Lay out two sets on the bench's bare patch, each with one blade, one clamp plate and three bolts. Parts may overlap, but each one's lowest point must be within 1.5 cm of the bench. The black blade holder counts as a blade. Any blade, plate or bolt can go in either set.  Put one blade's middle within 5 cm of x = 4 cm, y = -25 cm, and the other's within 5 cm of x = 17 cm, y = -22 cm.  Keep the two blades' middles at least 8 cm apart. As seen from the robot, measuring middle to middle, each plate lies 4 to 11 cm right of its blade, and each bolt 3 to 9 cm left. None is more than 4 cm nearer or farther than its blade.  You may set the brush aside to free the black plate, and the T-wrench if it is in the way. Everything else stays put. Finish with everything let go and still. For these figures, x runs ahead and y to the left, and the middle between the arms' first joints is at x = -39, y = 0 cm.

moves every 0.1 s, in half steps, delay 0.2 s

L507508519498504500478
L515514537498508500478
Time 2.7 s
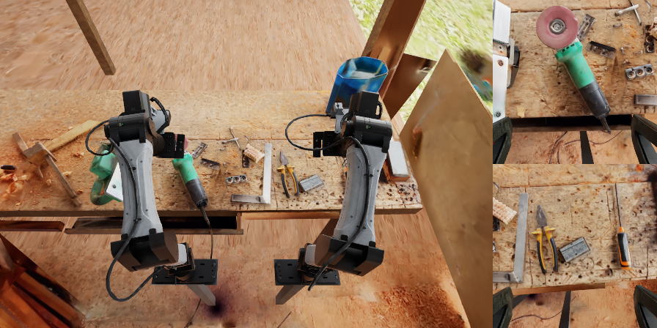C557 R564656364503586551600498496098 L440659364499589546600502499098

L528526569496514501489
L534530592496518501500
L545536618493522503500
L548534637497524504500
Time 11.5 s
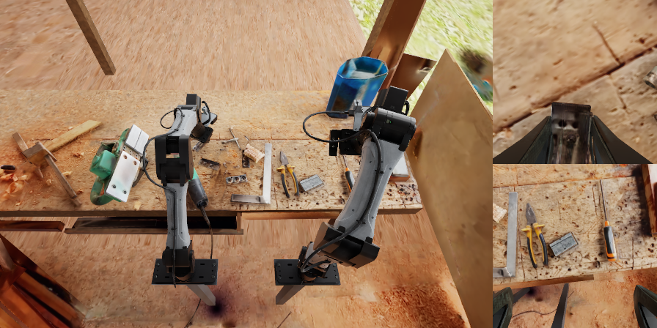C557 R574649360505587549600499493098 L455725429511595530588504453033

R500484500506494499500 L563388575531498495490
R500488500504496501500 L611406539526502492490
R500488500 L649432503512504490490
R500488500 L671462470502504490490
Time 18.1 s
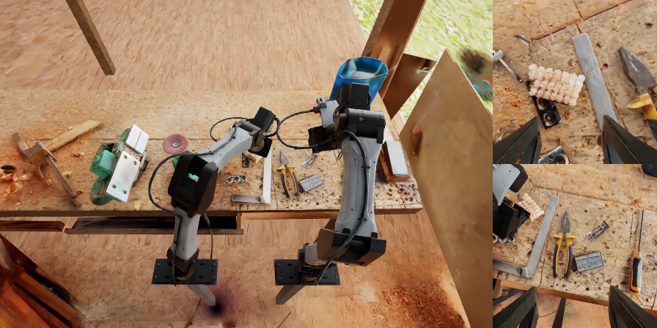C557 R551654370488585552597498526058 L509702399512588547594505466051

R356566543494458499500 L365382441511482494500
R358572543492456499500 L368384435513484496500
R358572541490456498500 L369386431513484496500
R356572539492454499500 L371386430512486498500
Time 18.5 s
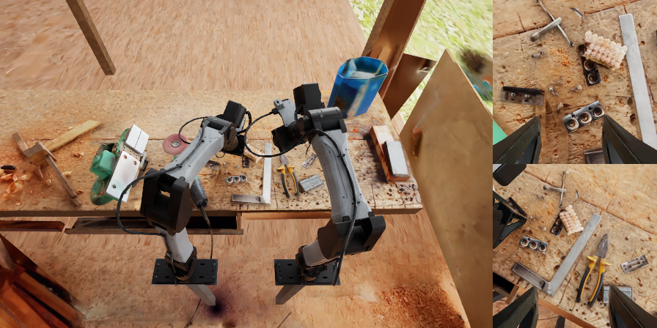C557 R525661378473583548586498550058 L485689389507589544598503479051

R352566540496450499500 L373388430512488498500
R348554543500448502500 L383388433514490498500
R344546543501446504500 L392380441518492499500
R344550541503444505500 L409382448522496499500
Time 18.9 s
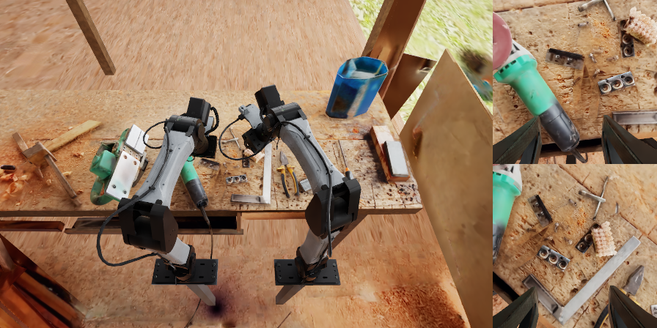C557 R502675387465586537572500569058 L462679377501592539600502491051

R344556539503444505500 L420392451522498501500
R349566537503444505500 L440410458522502503500
R353574536503446505500 L451420464522504503500
R387594521501458504500 L470430473522506503500
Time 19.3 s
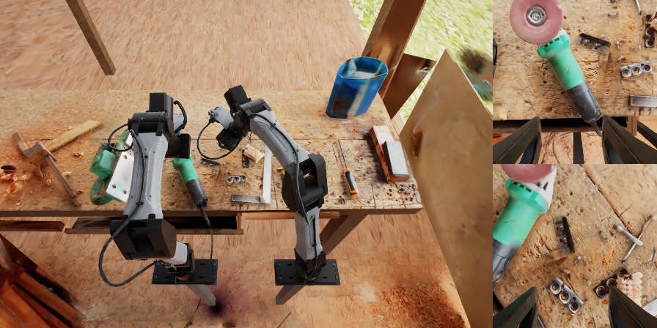C557 R479686395457587526552501585058 L446669368500593537600500500051

R420610506501468504500 L483436479521506505500
R457608493499478504500 L494444485521506505500
R479616481494486501500 L498448488521504505500
R488610474490490498500 L500450488521504505500
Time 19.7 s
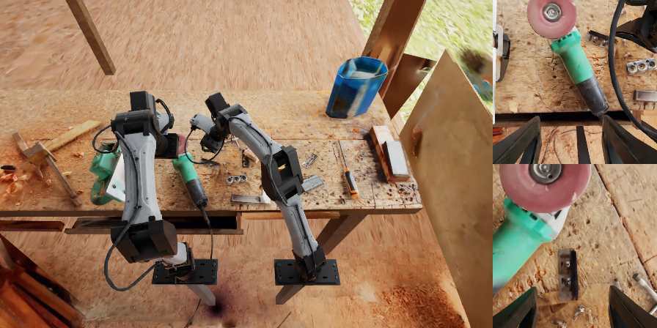C557 R463701402451585521536498593058 L440665366500593538600499500051

R492600472490492496500 L500450488519504505500
R492572474492492497500 L498450488519502507500
R491550476492492499500 L498450490519502507500
R490534476494492499500 L500458490517502507500
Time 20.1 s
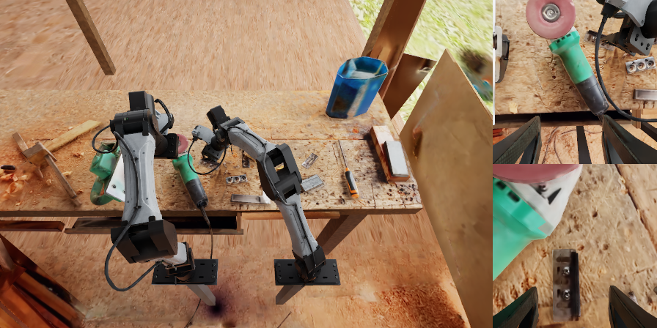C557 R462715402450585520534498594058 L440665365501592538600499499051

R489528478494492499500 L497472491512500504500
R491526478494494499500 L496490497
R489524478494494499500
R489524478494494499500
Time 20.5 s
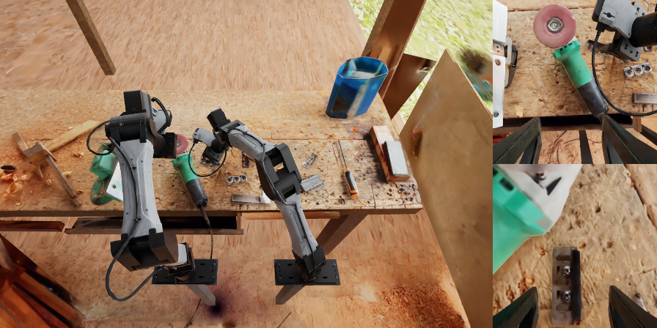C557 R462718402450585519534499594058 L440659364500589545600501498051

R491522478494494499500
R491520480494494499500
R492514487496494499500
R495508493
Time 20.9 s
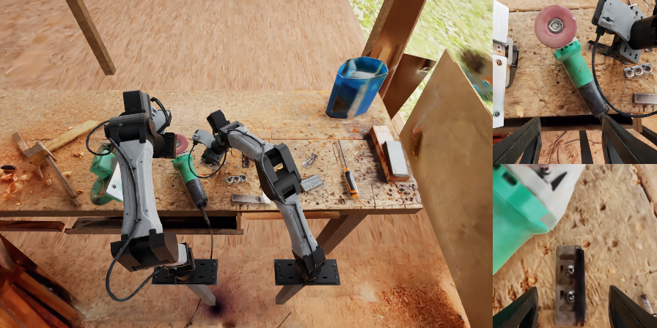C557 R462719400450585517533500594058 L440659364499589546600501498051

R498502498
hold
hold
R510524500
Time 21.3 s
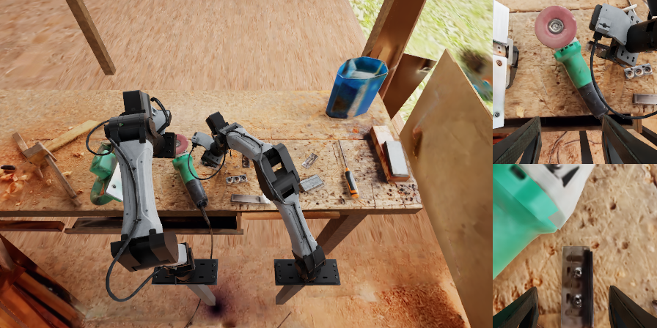C557 R461721399450585515531501595058 L440659364499589546600502498051

R519548497
R519554495
R514542498
R507526505
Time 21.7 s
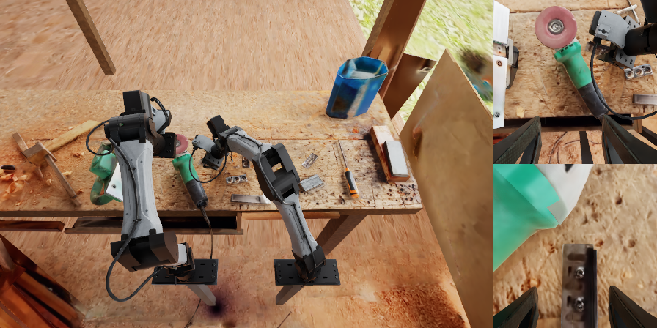C557 R461725398450585515530501595058 L440659364499589546600502498051

R507524507
R507528505
R507528505
R510520504
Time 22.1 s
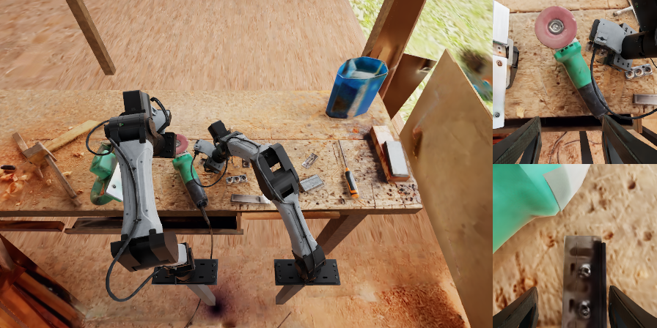C557 R461730398450585515529501596058 L440659364499589546600502498051

R512522502
R514522502498504498500
R514522502497504495500
R516522500497506495500
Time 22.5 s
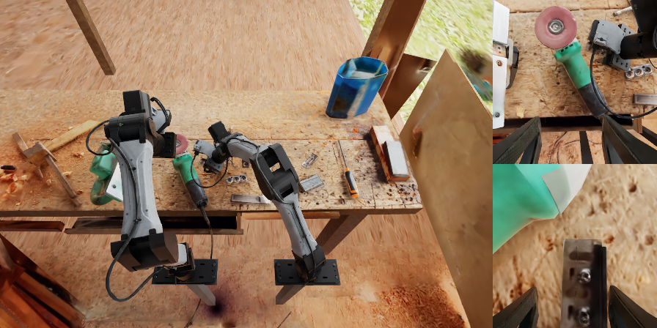C557 R460731398448584515529500596058 L440659364499589546600502498051

R516520500497506493500
R516522500497506493500
R516520500497504493500
R516520500497504493500
R514520500497504495460
R514520500497504495460
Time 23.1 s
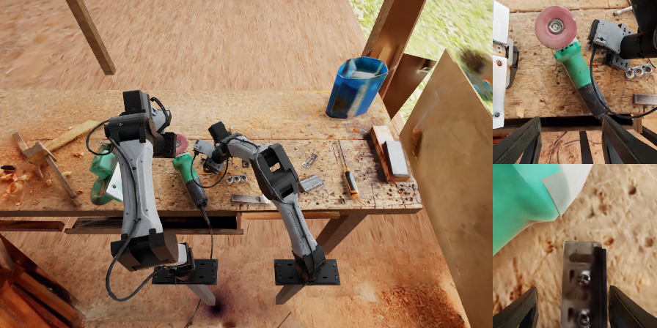C557 R460731398447584515529501596058 L440659364499589546600501498051

R514520500497504493464
R514518500497504493467
R514518500497504493467
R514518500499504494467
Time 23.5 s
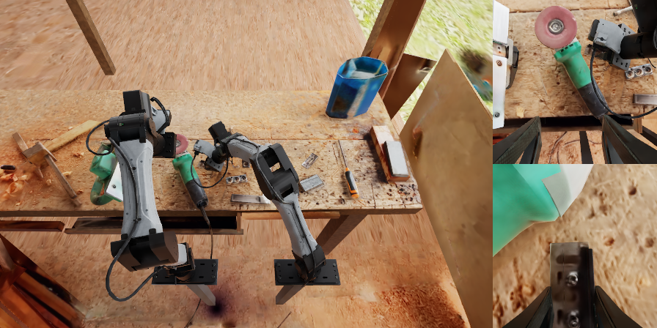C557 R460731398447583515529501596034 L440659364499589546600501498051

R496456514506502503490
R478396525513500510490
R476364527515500510490
R473338532518500513490
R505324543520510515490
R541316551520520515490
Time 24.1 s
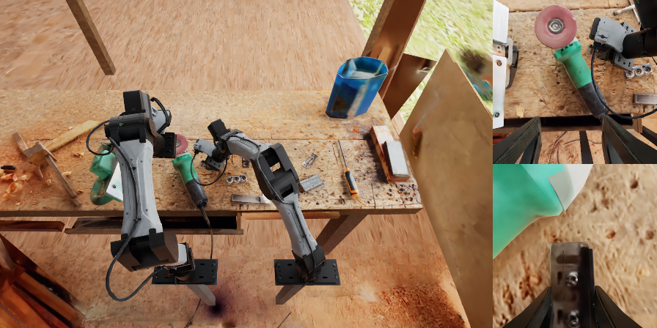C557 R462728397451586512529504596034 L440659364499589546600501498051

R589338566520536515490
R620352585524548516490
R641384582522554512490
R649418570515556508490
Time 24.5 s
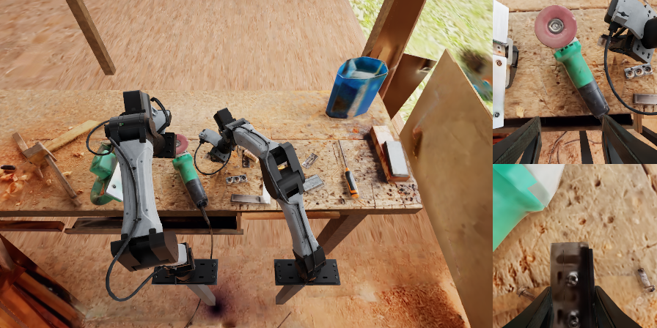C557 R471717402453587517540504592034 L440659364499589546600501498051

R646440565513556506490
R644442565513556506490
R644438567517556507490
R645434569519556505490
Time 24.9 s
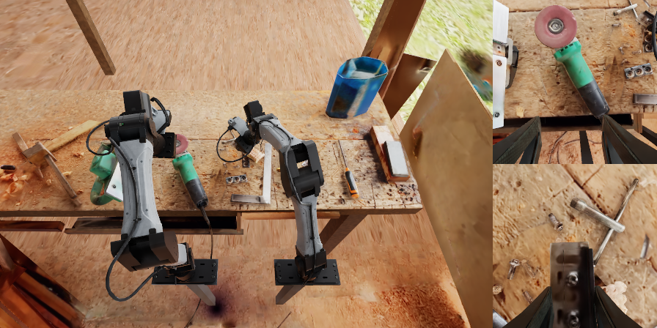C557 R497716413461587530565503576034 L440659364499589546600501498051

R645434571519556505490
R645436573519556505490
R645446573518556503490
R644458575516556502490
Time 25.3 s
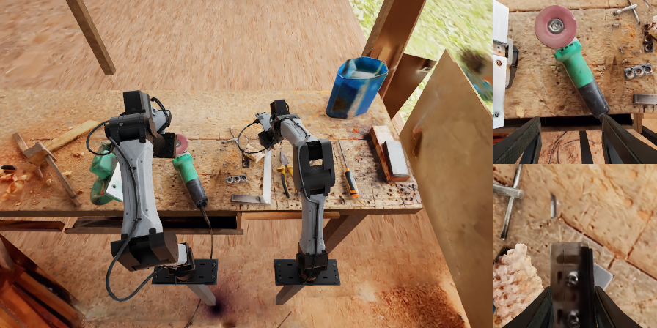C557 R523718422473587541585502553034 L440659364499589546600501498051

R631474579516550500490
R620482577518546501490
R581494563518534501490
R549500552518522501490
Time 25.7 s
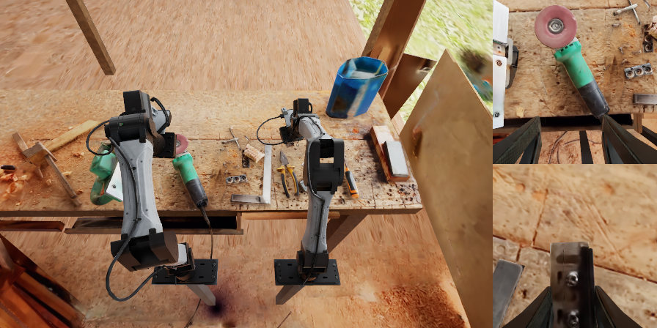C557 R546722429486588546596501527034 L440659364499589546600501498051

R520496540516512500490
R506496529514506500490
R503494521512504502490
R502494516510502502490
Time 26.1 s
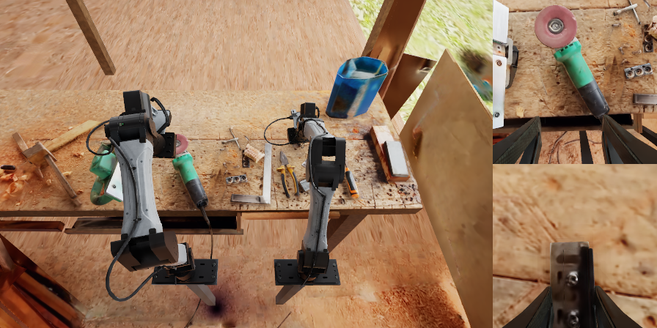C557 R554730434492586550599500516034 L440659364499589546600501498051

R502496512508502501490
R502502510
R501502508504502501518
R501504506502502500518
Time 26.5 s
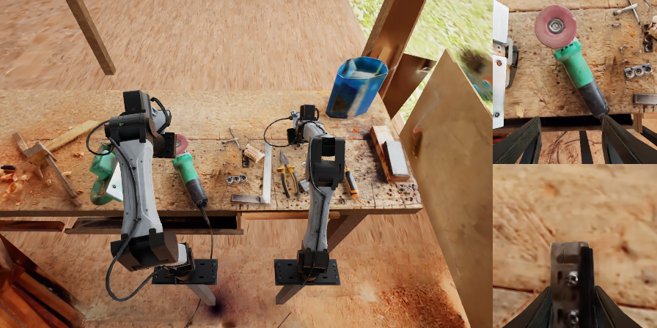C557 R554731435492584553599500515034 L440659364499589546600501498051

R501504504502502500516
R500504502
R500504502
R500504502
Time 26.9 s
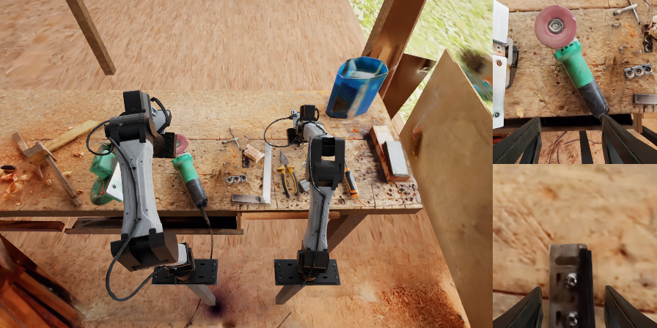C557 R555731436492584554599500515051 L440659364499589546600501498051

R500504502
R500504502
R500504500
R500504500
R500504500
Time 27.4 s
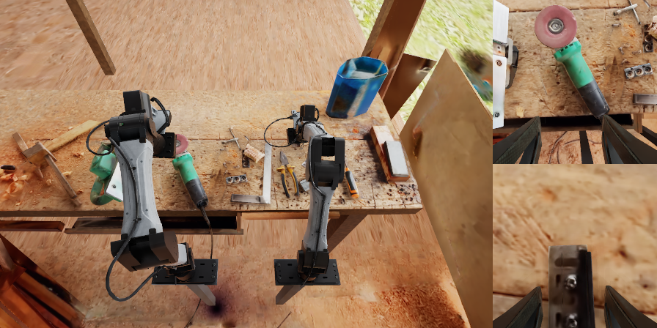C557 R555731436492583555599500514051 L440659364499589546600501498051

R502448516506500501500
R501390531514500500500
R495356532516496500512
R491326533522490499512
R445334491520458499505
